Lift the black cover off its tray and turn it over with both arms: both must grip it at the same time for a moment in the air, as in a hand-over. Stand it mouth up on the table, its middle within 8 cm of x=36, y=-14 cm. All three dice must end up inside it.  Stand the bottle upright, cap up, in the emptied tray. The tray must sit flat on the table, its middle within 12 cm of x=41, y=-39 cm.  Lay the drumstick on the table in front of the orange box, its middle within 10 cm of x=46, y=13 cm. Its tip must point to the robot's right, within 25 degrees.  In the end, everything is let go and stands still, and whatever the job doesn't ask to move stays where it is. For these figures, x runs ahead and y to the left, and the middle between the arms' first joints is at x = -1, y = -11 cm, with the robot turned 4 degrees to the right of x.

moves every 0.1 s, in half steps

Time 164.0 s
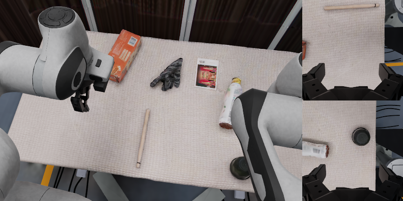C564 R574693318500600498483498401085e552606204 L454693344501600498479499402085e429606230

R503508501500498500500e502498504
R505528502500490504500e509494511
R512558502499480509500e520488526
R515586500499472513500e528482540
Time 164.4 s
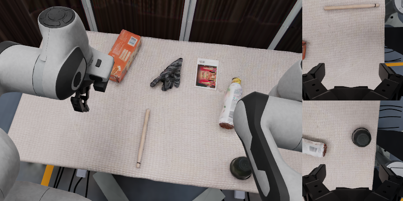C564 R576701318497600497494497400085e554605207 L454693344501600498479499402085e429606230

R516604496499468513500e532480549
R514612487500466515500e533480553
R512612477502464514500e534484555
R511606469503466512500e531486552
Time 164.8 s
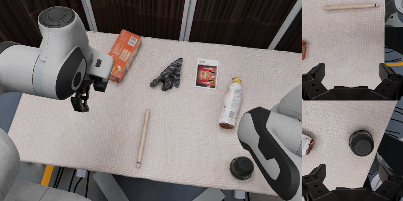C564 R579723314488599495519497402085e560601217 L454693344501600498479499402085e429606230

R507596465502470510500e527490547
R505580465501474508500e523492544
R505560472502480506500e517494536
R502534484502488504500e510498519
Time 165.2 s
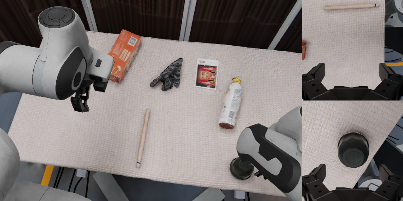C564 R580738307484599493536499407085e564600225 L454693344501600498479499402085e429606230

R498512494e505500507
hold
hold
hold
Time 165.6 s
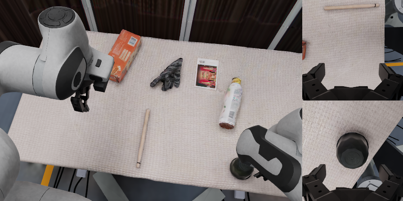C564 R580739307484598493537500407085e565600227 L454693344501600498479499402085e429606230

hold
R500522500
R500542500
R501562502
R499564503
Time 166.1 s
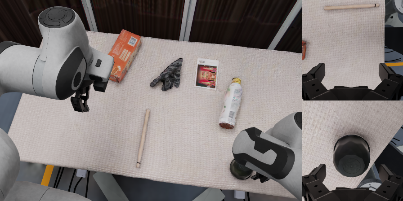C564 R580748306484598493537499407085e566599237 L454693344501600498479499402085e429606230

R500554504
R501546502
R502532504
R501522502
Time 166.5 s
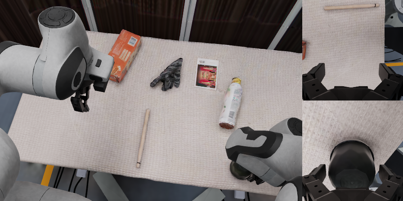C564 R580756306484598493537499407085e566600250 L454693344501600498479499402085e429606230

R501514502
R501510502
R501508502
R501506502
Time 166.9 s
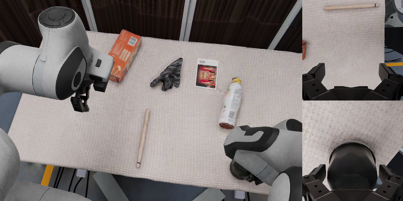C564 R580758306484598493537499407085e566601254 L454693344501600498479499402085e429606230

R501502502502500499460
R503500501502500499460
R502500499500500500460
R499500498500500500460
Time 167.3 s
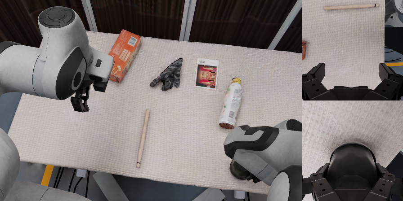C564 R580758307484598494537500407068e566601254 L454693344501600498479499402085e429606230

R499500498500500500460
R499500498500500500460
R499500498500500500460
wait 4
R500486500
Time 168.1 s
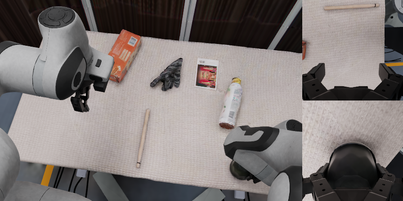C564 R580758306484598493537500407068e566600252 L454693344501600498479499402085e429606230

R500470500
R501450502
R503444501
R503454501
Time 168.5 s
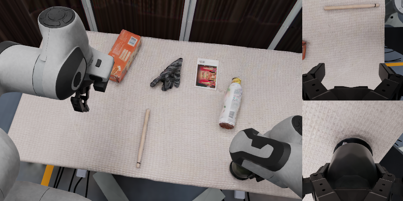C564 R579749306483598494537500407068e567599240 L454693344501600498479499402085e429606230

R503464501
R503482501
R503492501
hold
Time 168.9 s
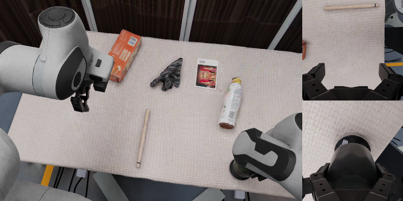C564 R580746306483598494537500407068e567599234 L454693344501600498479499402085e429606230

hold
R502500504
hold
hold
hold
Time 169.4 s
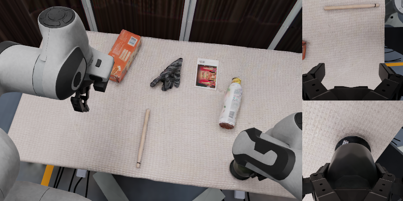C564 R580746307484598493537500407068e567599234 L454693344501600498479499402085e429606230

hold
R493486505499502507490 L509502501496496495500
R485472511496506517490 L519504503489492489500
R476452521495508528490 L531506506481486482500
R472444525495510535490 L539506510478482479500
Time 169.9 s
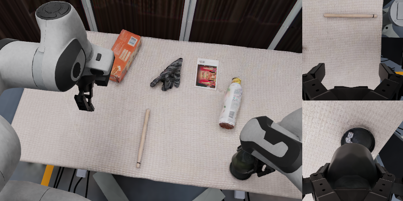C564 R576740309471595492532502405068e568599233 L459694345510599490486492401085e429604236

R466446527494512537490 L543506510477482477500
R462448529492512538490 L544506507475482478500
R459456532492510538490 L543508508475480478500
R459460537492510538490 L543508510475480478500
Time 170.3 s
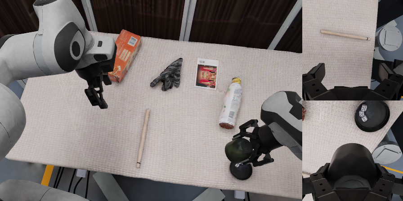C564 R569730315446583491522504403068e569599236 L467696346528593477498476403085e430600248

R456466540494512537490 L545506509477480477500
R454468541494512537490 L544504507476482475500
R453470544493512535490 L543506508476482475500
R452472544493512535490 L541506509477480477500
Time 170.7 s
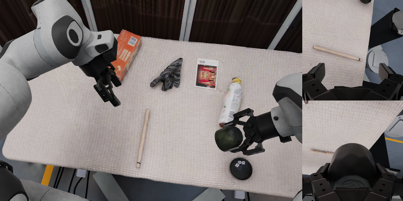C564 R559723323425566493512503401068e569600247 L476697347547582467506460409085e432599258

R452472546494512537490 L543506510477480477500
R452472544494512537490 L545504509477482477500
R455474543494512537490 L543506510476482475500
R452472544494512537490 L542508512477480477500
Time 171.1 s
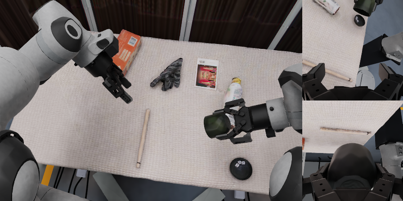C564 R549717332410544498502500400068e567603260 L485699349565567463511444418085e434599268

R452472544494512537490 L543506510477480477500
R454472546493512535490 L543506510477482477500
R454470546493512535490 L543506510476482475500
R456470545493512535490 L542508512477480477500
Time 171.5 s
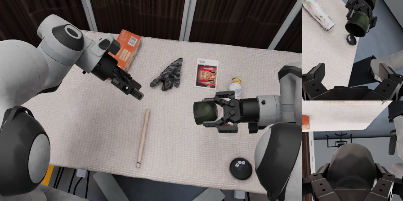C564 R539711341402519505494494400068e565607272 L493700351580548463511429430085e436600277

R454472546493512535490 L541506511477480477500
R454472546494514537490 L543506508477480477500
R455472543493514535490 L543508510476480475500
R462476538494512531490 L540508511480482478500
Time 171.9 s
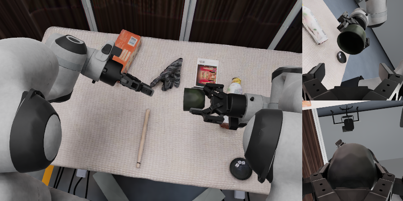C564 R529706350401494514487486402068e564611280 L502701353591528469507417445085e438601284

R478484525497506519490 L525504507487490486500
R484488520499504513490 L525502507487488486500
R489486515498504512490 L529502507484486483500
R488490514498504512490 L528508505485488485500
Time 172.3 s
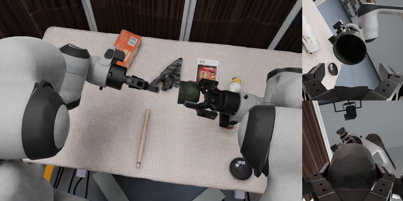C564 R525703354403484517486483403068e563613284 L507702354596515475502411455085e440603290

R493498505 L524508505489490489500
L518498507489490489500
R504496500 L517502504489492489500
R502496499 L516506502492494491500
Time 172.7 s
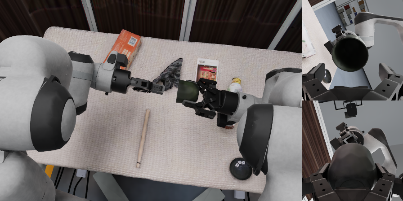C564 R525703354403483518485483403068e563614285 L511703355598507480498408462085e442604293

L511502506495494493500
L512500503495494493500
L514502503492494492500
L514504503492494492500
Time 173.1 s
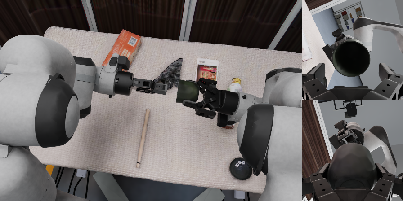C564 R525703354403483518485483403068e563614284 L513703355599501484496406466085e443605295

L508504503
hold
hold
hold
L523498497
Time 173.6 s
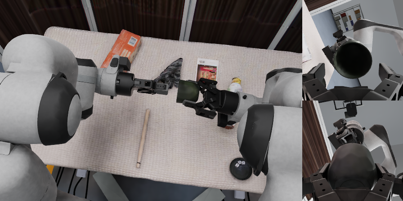C564 R525703354403483518485483403068e563614284 L514703356599500485495406466085e443606296

L541498494
L539500494
L529502496
L522498500
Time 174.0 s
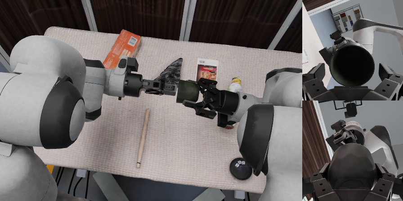C564 R525703354403483518485483403068e563614284 L521703355599500485494406466085e445606296

L529500496
L526502495
L517502499
L513500501
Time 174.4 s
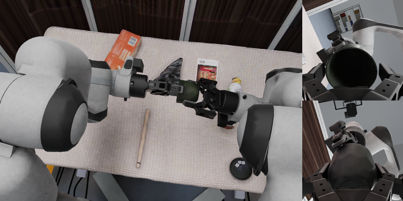C564 R525703354403483518485483403068e563614284 L525703354599500485495406466085e446606295

L517500499
L513502499
L509502501
L507502501
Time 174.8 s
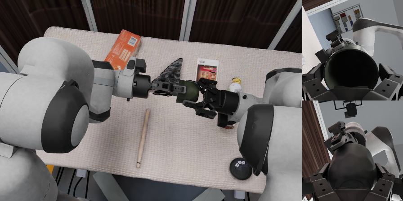C564 R525703354403483518485483403068e563614284 L527703353599500485495406466085e447606295

L509502501
L509502501
L505502502501500502460
L503502501501500502460
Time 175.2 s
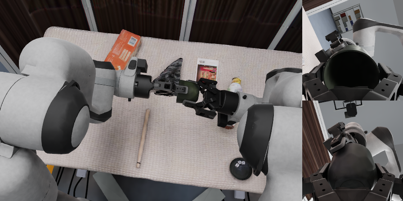C564 R525703354403483518485483403068e563614284 L528703354599500485495406466076e447606295

L503500501500500500460
L502500499500500500460
L502500499500500500460
L502500499500500500460
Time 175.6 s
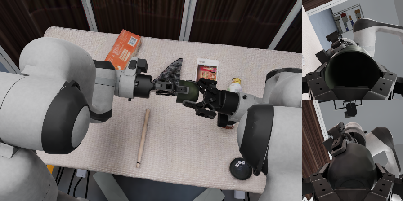C564 R525703354403483518485483403068e563614284 L528703354599500485495406466068e447606295

L502500499500500500460
hold
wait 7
R499502503499500498517
R501502502499500498517
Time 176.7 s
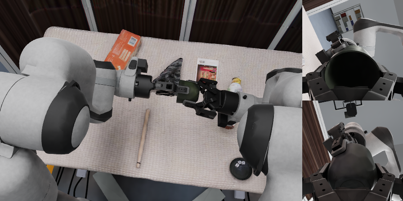C564 R525703354403483518485483403071e563614284 L529703353599500485495406466068e447606295

R501502502500500500517
R500498500501500502511
R525498494 L494500502
R548502490 L496500502
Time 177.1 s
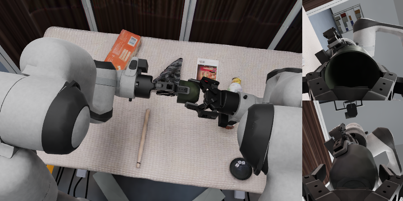C564 R527703354403483518485482403085e564614285 L529703353599500485495406466068e447606295

R572506485
R572510480501498497500
R561520474501498491500 L497506497501502508490
R554524468500496485500 L496514495503502516490
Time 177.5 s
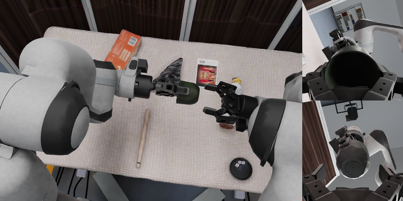C564 R541707350402487518484483403085e569616286 L528704353599504485498406465068e447605294

R548532460500496480500 L497522493505502528490
R545536457501496478500 L497526488507502532490
R542538456501498478500 L496530486509502535490
R542538456501498478500 L495530487509504535490
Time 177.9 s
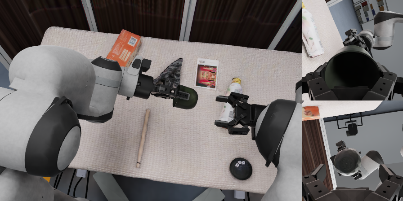C564 R551715342401503516483486402085e571614283 L527710351595527484519410460068e445602286

R545538457501498478500 L495532487509504537490
R545538457501498478500 L497532488509504535490
R542538456500498478500 L495532487509502535490
R542538456500496478500 L494532485509502537490
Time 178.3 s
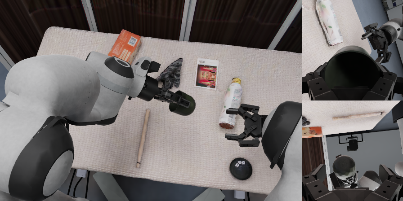C564 R560723334403519515483489402085e572612281 L526716349584552484540421454068e444601280

R543536458501496478500 L495530487509502537490
R545536457501498476500 L496530486507504536490
R542538456499498477500 L493532488507504536490
R541538454500498478500 L492532491509502537490
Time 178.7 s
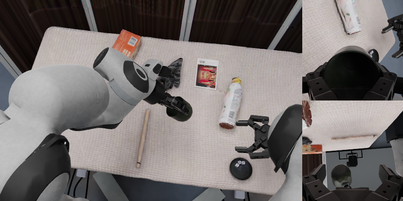C564 R568731327407534514482492402085e573611278 L524722346570570485555434449068e445600276

R541538459501496478500 L493528490509502537490
R543538458501496478500 L494530485509504537490
R543536458500498478500 L493530488509504537490
R542538456500498478500 L492532491509502537490
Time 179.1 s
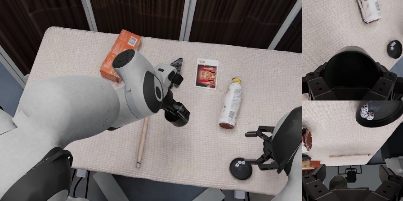C564 R579740318414550512483495402085e574610276 L522729344546588490570457443068e447600274

R542540456501498478500 L493532490507502538490
R540538457501498478500 L492532492507502538490
R543536458500498478500 L492530492509502537490
R542536456500496478500 L494530492511504537490
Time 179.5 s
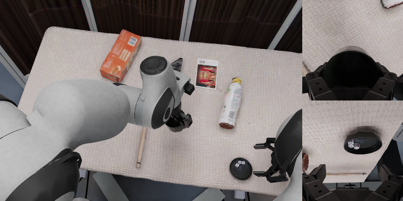C564 R588749310424564511484498401085e574609274 L520735341521598495577481440068e450601276

R538532462500496480500 L495532493509504535490
R532530467501498482500 L496536495508502534490
R516516480501498491500 L497550499505500522490
R503504492 L500556500505500511490
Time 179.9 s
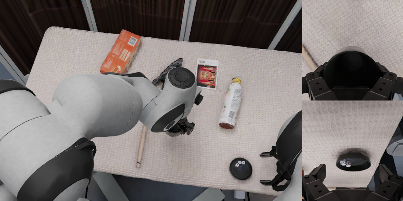C564 R593754305430571511485500401085e575609274 L519743339501600499579499438068e454603281

R498496501 L502544499
L502532504
L503526503
L503532501
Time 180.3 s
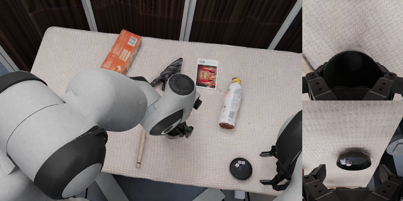C564 R593753305430571511485500401085e575609274 L519750339500600500579500438068e458605286

L504530500
L505520502
L505516502
L503516501
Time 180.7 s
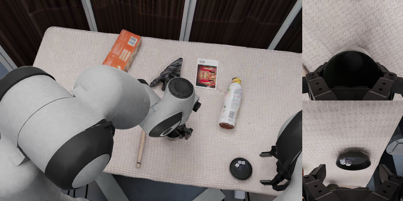C564 R593753305430571510485500401085e575609274 L519754339500600500579500438068e460607290

L503518501
L503516501
L504514500
L504508500
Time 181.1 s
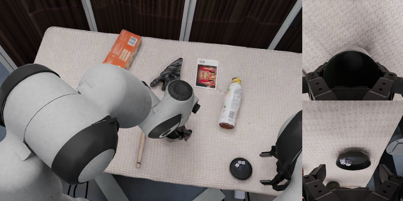C564 R593753305430571510485500401085e575609274 L519757339500600500579500438068e462608291

L505502502
hold
hold
hold
hold
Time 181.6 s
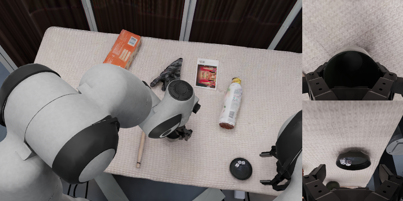C564 R593753305430571510485500401085e575609275 L519757340500600500578500438068e462608292

R485520500 L502502499499500503517
R470538502 L500500500499500503517
R457550505 L501500502500500500517
R457548507 L500500500500500500510
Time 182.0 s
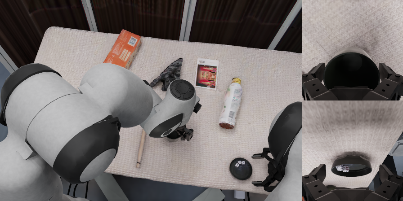C564 R587760305430570510486499401085e573612279 L520757340500600500579500438084e462608291

R463528509 L497478499
R464518507 L499454498
R467508505 L498428501501502497500
R472504505 L490424498
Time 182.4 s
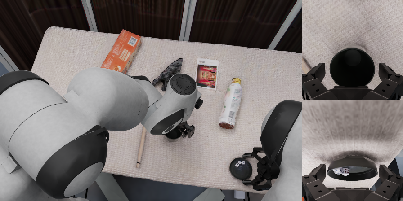C564 R580763306430570510486500401085e572613282 L519747340500600501578500437085e457604285

R484500503 L488452497
R490500502 L475460502501506493500
R492502501 L462460507503510488500
R490502502 L449452509505508485500
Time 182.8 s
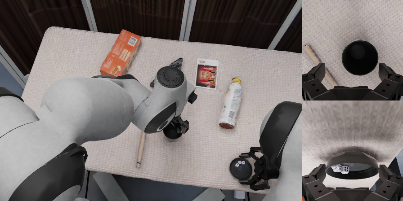C564 R578763306430570510486500401085e571612281 L514738342506600503575497434085e450601276

R493502503 L448450505507508486500
R494500502 L452456505506512484500
R496500502 L445458508506512484500
R496502502499502498460 L443456509506512482500
